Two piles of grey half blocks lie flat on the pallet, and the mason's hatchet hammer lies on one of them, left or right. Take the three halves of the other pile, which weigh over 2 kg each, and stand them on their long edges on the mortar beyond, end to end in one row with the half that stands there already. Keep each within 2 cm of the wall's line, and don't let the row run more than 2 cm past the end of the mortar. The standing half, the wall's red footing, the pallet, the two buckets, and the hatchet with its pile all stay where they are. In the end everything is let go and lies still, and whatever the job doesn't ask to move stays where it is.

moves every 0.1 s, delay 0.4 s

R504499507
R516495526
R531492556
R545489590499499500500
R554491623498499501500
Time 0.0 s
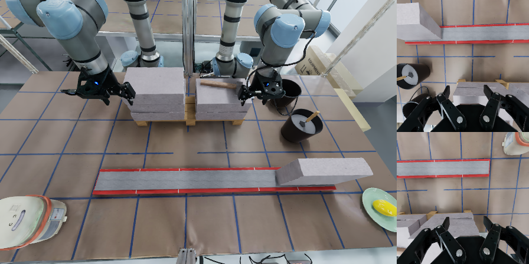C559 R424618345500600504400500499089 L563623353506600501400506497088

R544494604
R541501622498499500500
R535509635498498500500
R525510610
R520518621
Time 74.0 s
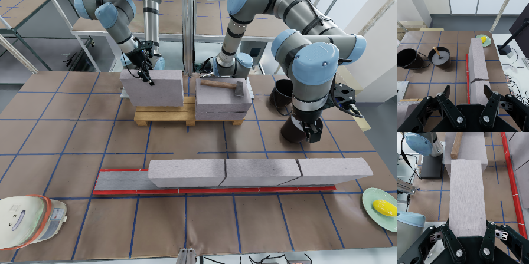C559 R446637404534594499503498400076 L599611314551586499502497400088

hold
R499499497
R497494487
R493486472
R488478452
R482472430
R476469409
R470470390
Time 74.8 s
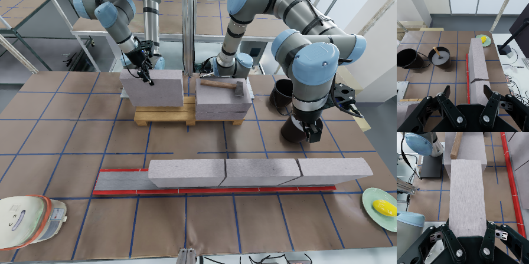C559 R446636403534594500503498400076 L599611314551586499502497400088

R463475373501500500490
R469483398
R464491388
R458501380
R465504403
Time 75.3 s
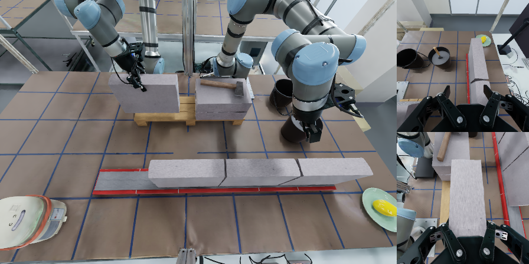C559 R440628382534594500503499400076 L599611314551586499502497400088

R458513391500501500490
R453524385
R461521407
R455531400501501501490
R452540399
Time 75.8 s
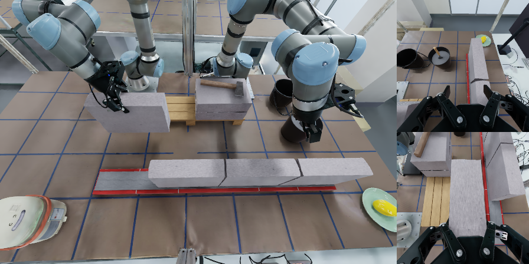C559 R429625347534594501503499400076 L599611314551586499502497400088

R448550396
R458541419
R459545425
R463544435
R466541443
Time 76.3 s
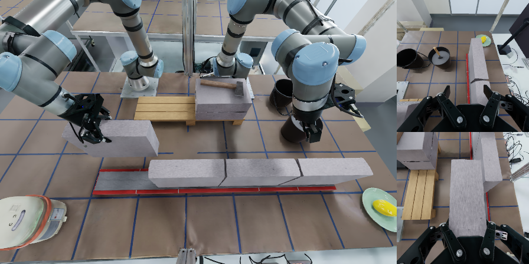C559 R416633317534594501503500400076 L599611314551586499502497400088

R472534455
R481523471
R488514483
R493507492
R496502496
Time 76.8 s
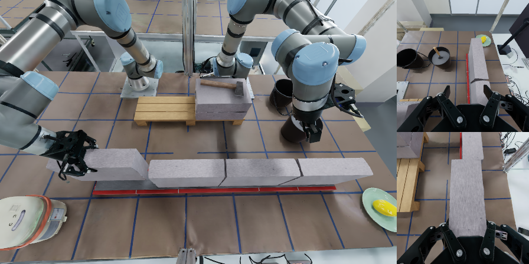C559 R404646294534594502502501400076 L599611314551586499502497400088

R497500498
R498499499
hold
hold
hold
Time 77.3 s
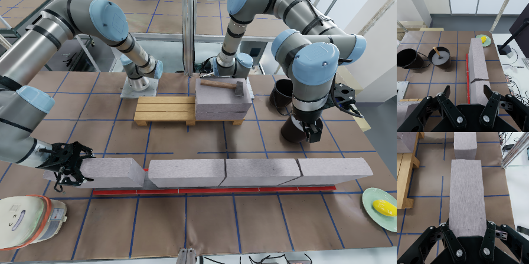C559 R401651288534594502502501400076 L599611314551586499502497400088

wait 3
R505501501
R509502501
R513503501
R517504501
R518503501500500499490
R519503501
R519503501
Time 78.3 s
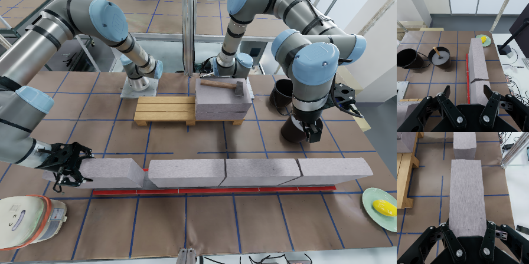C559 R401651288533594502502501400076 L599611314551586499502497400088

R519504501
R515503501
R514503501
R513502501
R512502501
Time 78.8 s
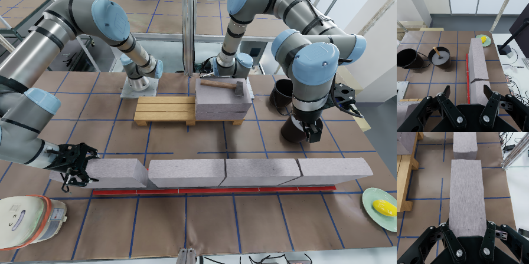C559 R406652288534594502502501400076 L599611314551586499502497400088

R513501501
R512501500
R512501500
R511501500
R510501500
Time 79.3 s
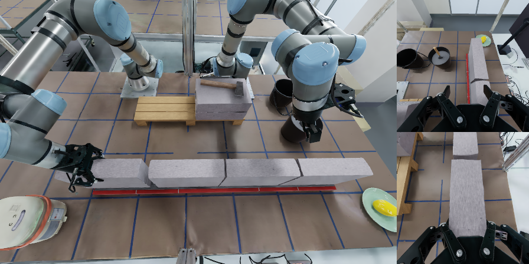C559 R409654288534594502502501400076 L599611314551586499502497400088

R509502501
R509502501
R508502501
R508501501
R507500500501500500490
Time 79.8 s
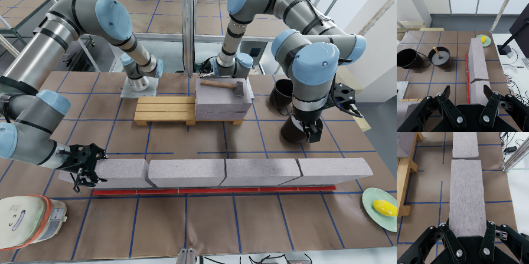C559 R412654288534594502502501400076 L599611314551586499502497400088

R506501500
R504502500
R503503500
R502505500
R502505500
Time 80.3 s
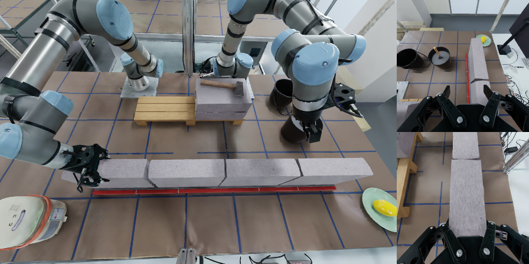C559 R414655289534594502502501400076 L599611314551586499502497400088

R501505500
R501505500
R501506500
R501506500
R501506500
R501506501
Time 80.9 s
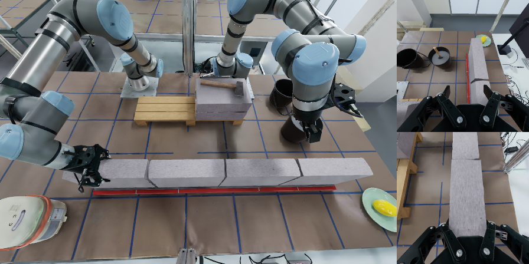C559 R415655288534594502502502400076 L599611314551586499502497400088

R501506501
R501505501
R501504500
R501503500
R501503500
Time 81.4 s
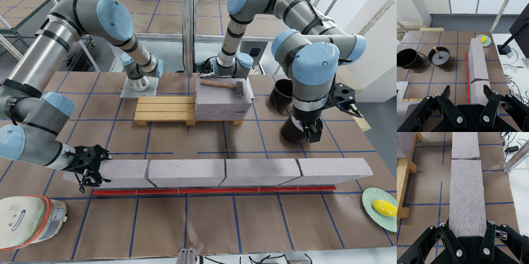C559 R415656288534594502502502400076 L599611314551586499502497400088

R501502500
R501502500
hold
hold
R501501500
R500501500
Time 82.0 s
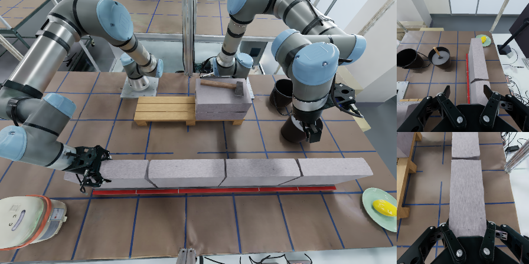C559 R415657288534594502502502400076 L599611314551586499502497400088

R500502500
R500503500
R500503500
R500500500
hold
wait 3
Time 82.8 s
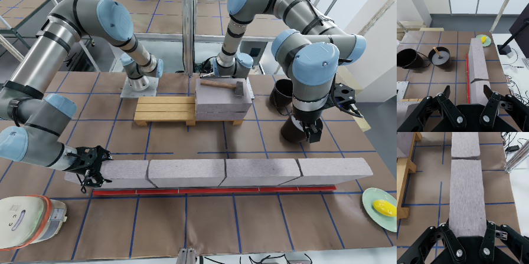C559 R415657288534594502502502400076 L599611314551586499502497400088

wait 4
R500500500500500500514
R500500500500500500513
R500500500500500500513
R500500500500500500513
R500500500500500500507
R500500501
R500494501
R500489501
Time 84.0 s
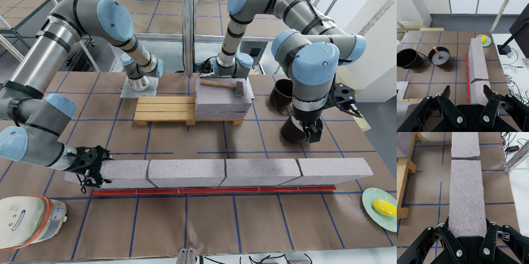C559 R415657288534594502502502400085 L599611314551586499502497400088

R499471500
R499454500
R499438512
R499428525
R499441524
R498458520
